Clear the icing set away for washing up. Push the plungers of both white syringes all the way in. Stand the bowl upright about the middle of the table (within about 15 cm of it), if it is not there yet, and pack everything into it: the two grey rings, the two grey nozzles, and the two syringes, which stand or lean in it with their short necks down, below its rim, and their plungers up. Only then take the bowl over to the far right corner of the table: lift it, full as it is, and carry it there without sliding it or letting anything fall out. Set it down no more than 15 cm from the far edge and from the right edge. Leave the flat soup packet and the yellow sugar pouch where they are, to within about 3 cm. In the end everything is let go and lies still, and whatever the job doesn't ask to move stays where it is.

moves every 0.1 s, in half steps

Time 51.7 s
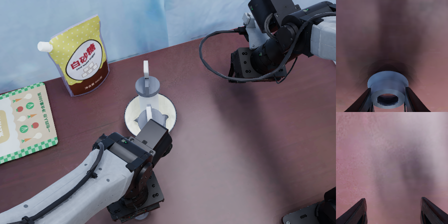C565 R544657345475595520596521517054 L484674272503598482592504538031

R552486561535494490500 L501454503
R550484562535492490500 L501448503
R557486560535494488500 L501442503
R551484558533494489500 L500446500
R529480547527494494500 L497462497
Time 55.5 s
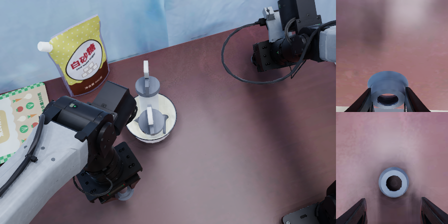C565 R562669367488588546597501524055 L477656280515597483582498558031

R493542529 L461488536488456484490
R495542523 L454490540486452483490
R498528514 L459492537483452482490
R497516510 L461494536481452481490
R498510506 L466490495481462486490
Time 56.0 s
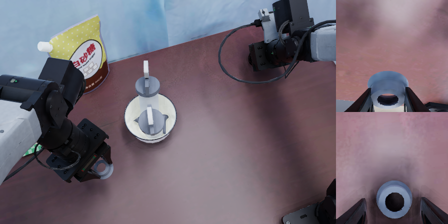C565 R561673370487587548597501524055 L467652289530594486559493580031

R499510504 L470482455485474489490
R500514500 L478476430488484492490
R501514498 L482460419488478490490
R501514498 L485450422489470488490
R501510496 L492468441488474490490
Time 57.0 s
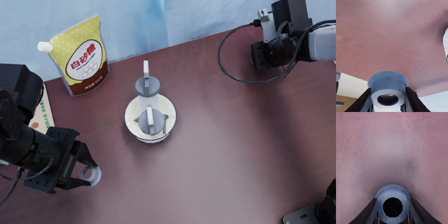C565 R561674371487587548597501524032 L464641283545589490528496596031

R501504496498500499482 L539516594490462484490
R502504494498500499482 L542516593492466487490
R502504494498500499491 L544518594492468487490
R502504494498500499491 L535516570493476489490
R502504494498500499491 L533518569493478489490
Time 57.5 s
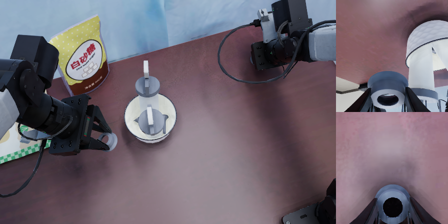C565 R561674371487587548597501524031 L471643301552586497508499600031

R501502496 L535520574493478489490
R501504496 L541522589495478490490
R501504496 L533524567495482490490
R501502496 L531524567495482490490
R501502496 L534522572493480489490
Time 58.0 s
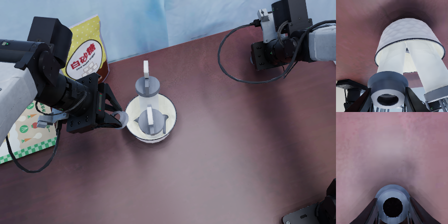C565 R561674371487587548597501524031 L476645314555584501496501600031

R501502496 L530520564494484492490
R501502496 L523522539494490494490
R501502496 L515518513494494494490
R501482496 L511514506495496494490
R501462496 L511514506
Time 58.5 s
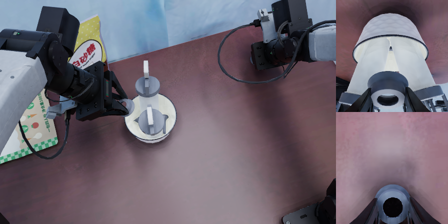C565 R561674371487587547597501524031 L478646320556583503491502600031

R501444496 L509514505
R499428502 L509514505
R496420513506500502490 L507516504
R495422517508500502490 L506516502
R495440515508500502490 L504510499
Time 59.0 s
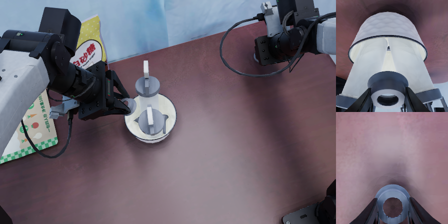C565 R561668369488589545597501524031 L479647321557582503490503599031

R496448511506500502490 L503506497
R496450513508500502490 L501502496
R496444518510500503490 L499504496
R495440522511500504490 L499502497
R495438522511500504490
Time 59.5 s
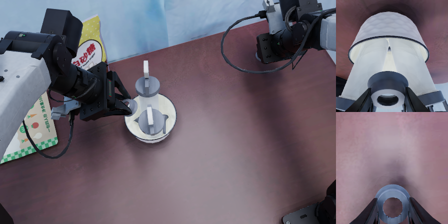C565 R562665369488590543597501523031 L479648321558582503491503599031

R493440521512500502490
R494446519510500501490
R495452517510500501490
R493456517510500503490
R493458517511500504490
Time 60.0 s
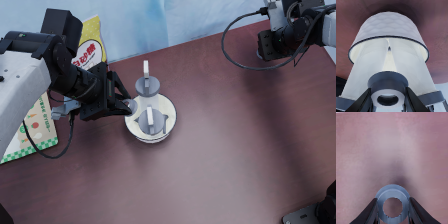C565 R562663368489590542597501523031 L479648321558582503491503599031

R492458518511500504490
R493458521514500502490
R494462519512500502490
R494476513508500502490
R496492507
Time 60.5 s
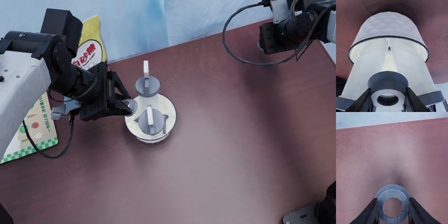C565 R561657371487587547597501524031 L479648321558582503491503599031

hold
hold
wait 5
R476500482494500506490 L506518502
R451498462486498510490 L513538504
R452498460486500512490 L513542504
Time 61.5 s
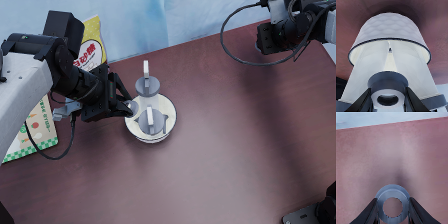C565 R558658369485588545597504524031 L480650321558582502491504600031

R441494448481500515490 L513544506
R440486443480502517490 L508538509
R430482436477502520490 L506538508
R444484446480502517490 L504532508
R444486445478504516490 L505530506
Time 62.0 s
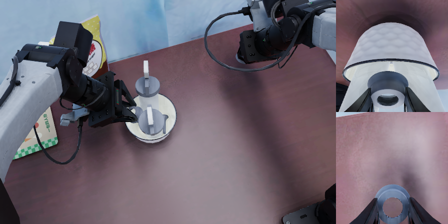C565 R546656361476590536596515525031 L482656321558582502491504599031

R443486442476504517490 L505526506
R431484432475502519490 L503528503
R445484443480502517490 L503524503
R445484443478504516490 L501520503
R441486441476504517490 L501514504
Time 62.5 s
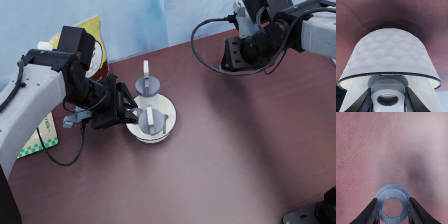C565 R535655352467591525594527522031 L482659321558581502491504600031

R431486434473504519490 L499510502
R445488443478502516490 L499510502
R447488443476504516490 L500510500
R443486440476504517490 L500510500
R431484432473502519490 L500508500
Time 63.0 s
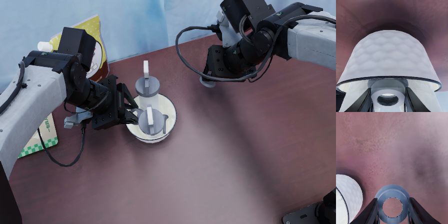C565 R523654342458589515590539519031 L482660321558581502491504599031

R444486445478502516490 L499504502
R444484445476504516490
R442484446476504516490
R429484438475502519490
R443486448478502516490
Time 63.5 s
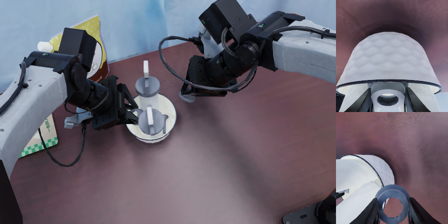C565 R511652332449586503585550514031 L482660321558582503491504599031

R442488452478502516490 L500500500500500500514
R438490451476504516490 L500498500500500500510
R444492457481502515490 L500498500500500500506
R463496471484502510490
R482502490490502505490
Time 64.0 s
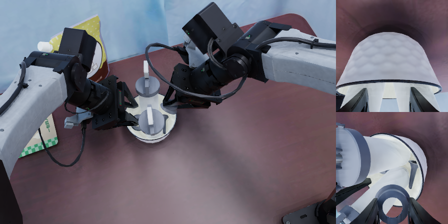C565 R502649324442581496581558508031 L482660321558582503491504599041

R493506496493502502490 L494472498
R495508496 L489442496
R497508497 L475418492503500505500
R499510497 L464402489506500508500
R499510496 L465420485504500508500
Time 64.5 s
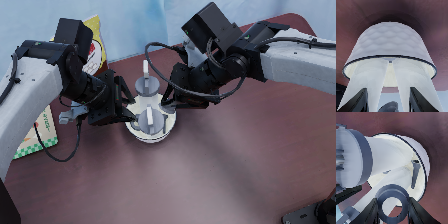C565 R501649324441581495580559507031 L481654321556583501490505599041

R501508498 L445432474508500515500
R501502498 L427450464512498523500
L415458456514498530500
L408462452514498534500
L406466458516498536500
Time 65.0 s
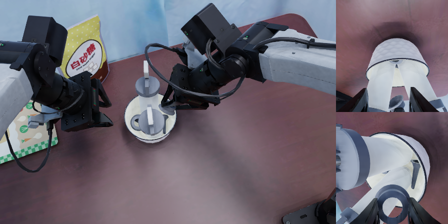C565 R501650324441581494580559506031 L468647315544590507488499599041

L406472458514498536500
L403474457514498536500
L401474456513498538500
L403472455513498538500
L404472457515500538500
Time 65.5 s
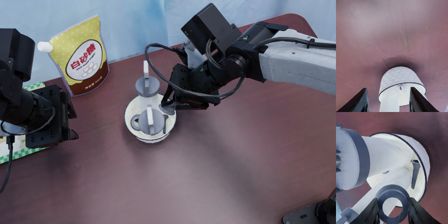C565 R501650324441581494580559506031 L452645307524596513485490598041

L410474459514500536500
L419476464513500533500
L429476473512500529500
L450480484510502522500
L456482488510502520500
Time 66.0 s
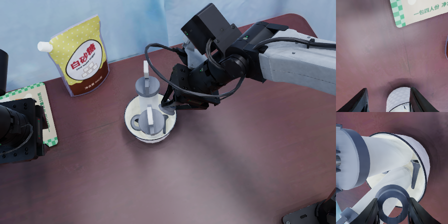C565 R501650324441581494580559506031 L440643301509598517486485598041

L462482488511502518500
L460480487510500516500
L463478490510500514500
L467478492510502514500
L469482490510502514500
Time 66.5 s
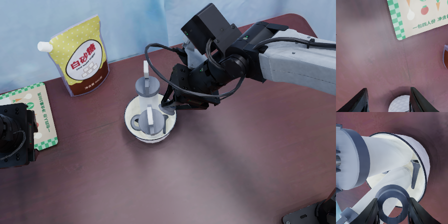C565 R501650324441581494580559506031 L436643299503598518487482598041

L469480490510502514500
L469480492510500514500
L474480496509500511500
L480482498508502509500
L484482499508502507500
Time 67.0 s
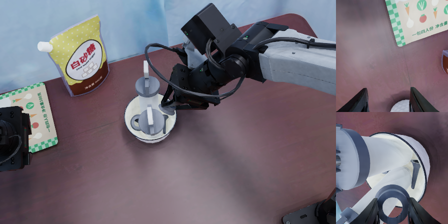C565 R501650324441581494580559506031 L433642298499598519487481597041

L485484500508502507500
L486484498506500506500
L486482498507500504500
L490484499507500504500
L492490499
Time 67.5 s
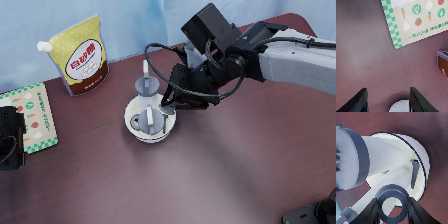C565 R501650324441581494580559506031 L432640297498598522488478597041

hold
hold
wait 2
R489514503
R475528505
R472540504
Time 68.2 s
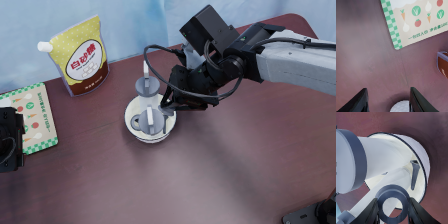C565 R500652324442581493581559506031 L431640297497597522488477597041

R472544504
R479538506
R484534505
R488526505
R491516503
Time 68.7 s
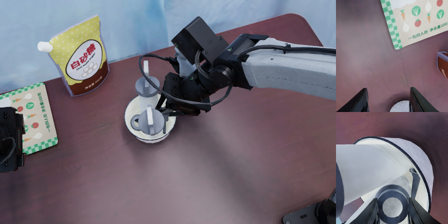C565 R497658324442581493581559505031 L431640297497597522488477597041

R492510504
R493508502
R495510503
R496510501
R497510501501500498514
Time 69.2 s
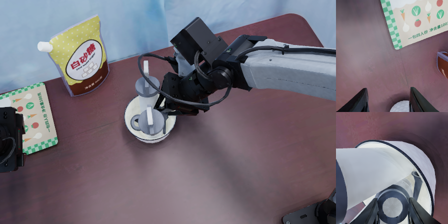C565 R497658324441581494580559506032 L431640297497597522488477597041

R498508499501500498508
hold
hold
hold
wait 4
R513472500
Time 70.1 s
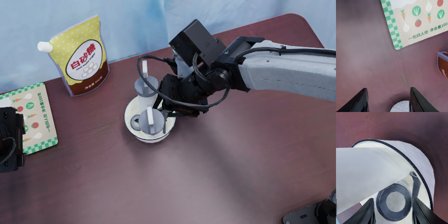C565 R497659324442581494581559506039 L431640297497597522488478597041

R527446500
R541432503494504494491
R549418505488506490491
R548430509478510483487
R546452500470510476491
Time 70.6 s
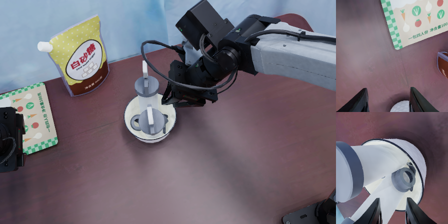C565 R501649326446584493584555500024 L431640297497597522488478597041

R540476487471506478495
R538494480464508474500
R540500479459512470500
R534494486466512475500
R533488487464514474500
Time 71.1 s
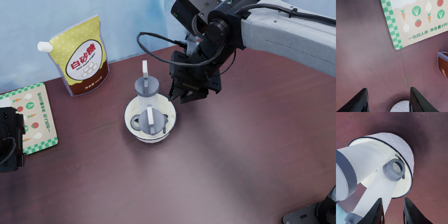C565 R504648327456588483590543489022 L431640297497597522488478597041

R536486484462516469500
R534486486460516468500
R536488484461516471500
R536490478469512478500
R532490479478508485500
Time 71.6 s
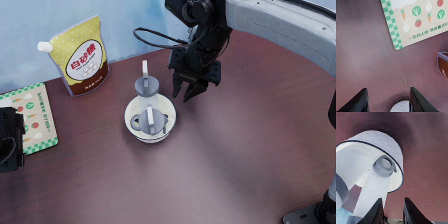C565 R506647327467590471593527476022 L431640297497597522488478597041

R525488481484506491500
R517488486487504494500
R516488490491504495500
R513488492490504497500
R513490493492504498500
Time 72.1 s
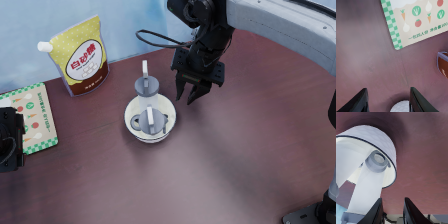C565 R508647326469590468594523474022 L431640297497597522488478597041

R508492496494502498500
R503496497
hold
hold
hold
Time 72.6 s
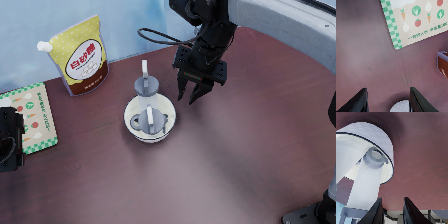C565 R509646325469589466594522473022 L431640297497597522488478597041

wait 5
R495520490497508501500
R487538481493518502500
R480560471491522503500
R467562471493524508500
R460540479500518513500
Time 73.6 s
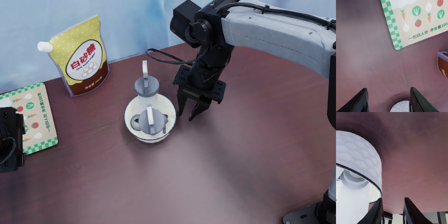C565 R509658320469587461591515462022 L431640297497597522488478597041

R457530484506512514500
R455524490508508513500
R461522492509506511500
R462518494509502511500
R471508499509502511500
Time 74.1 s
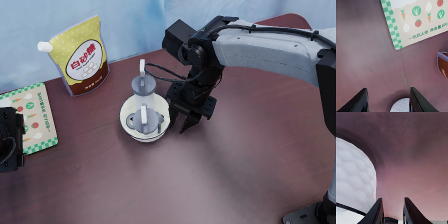C565 R504665317466587463589517458022 L431640297497597522488478597041

R479502502508502509500
R485498501506500508500
R487496500505500506500
R488494498505500506500
R490494499505500506500
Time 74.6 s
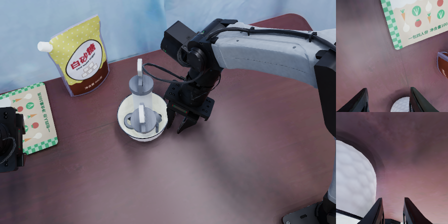C565 R503666317464586465588519457022 L431640297497597522488478597041

R492494498503498505491
R494492500503498505491
R496490501503500503487
R500492500502500501489
R503492499500500500493
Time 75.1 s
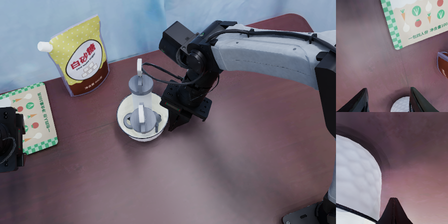C565 R502665317462586466588522458000 L431640297497597522488478597041

R504496499
R504500499
R504500499
R504484499
R504466499
R502450501
